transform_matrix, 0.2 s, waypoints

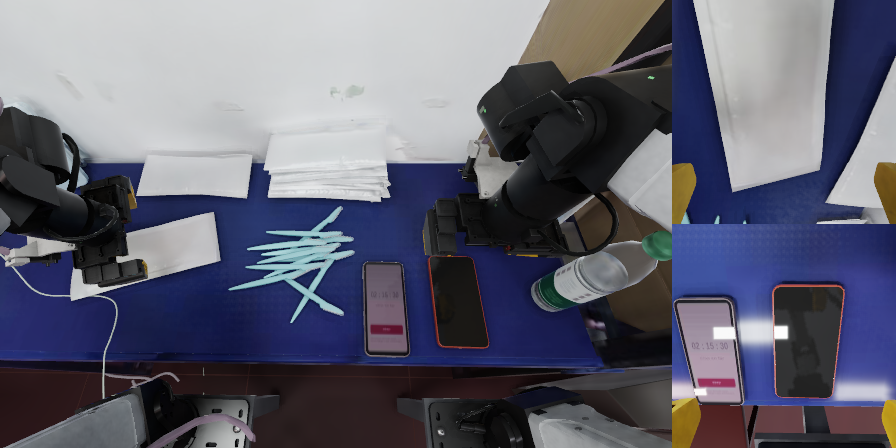R 225 -183 160, 6 0 -100, 0 -100 0, 94. L 260 327 108, 28 9 -96, 92 27 29, 94. Camera 54 2 549, 46 1 -89, 1 -100 -1
right matrix: 0.998 -0.003 0.056 0.225 -0.003 -1.000 0.005 -0.183 0.056 -0.005 -0.998 0.160; gripper: 0.094
left matrix: -0.285 0.918 0.277 0.260 0.959 0.272 0.085 0.327 0.003 0.290 -0.957 0.108; gripper: 0.094

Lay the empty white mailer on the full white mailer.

right matrix: 0.998 -0.002 0.058 0.225 -0.002 -1.000 0.004 -0.183 0.058 -0.004 -0.998 0.160
left matrix: -0.295 0.921 0.255 0.256 0.956 0.284 0.079 0.329 0.000 0.267 -0.964 0.093
